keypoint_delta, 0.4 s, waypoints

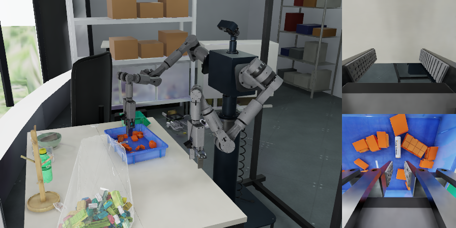R -241 772 1799, -4 100 -1, -47 -1 88, 24. L 113 733 1360, 3 100 1, -35 0 94, 81. Camera 837, 0 34 94, 100 0 0

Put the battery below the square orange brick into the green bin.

R481546490504500496498500503
